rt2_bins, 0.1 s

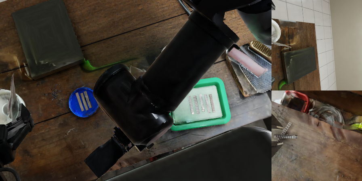R 229 -17 29, 0 -1 -100, 93 36 0, 22. L 354 237 224, 81 -9 -58, -13 -99 -3, 107. Camera 147 20 853, 23 -9 -97, -35 -94 0

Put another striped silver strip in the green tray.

0 128 128 126 128 128 128 201 128 128 128 128 128 128 0
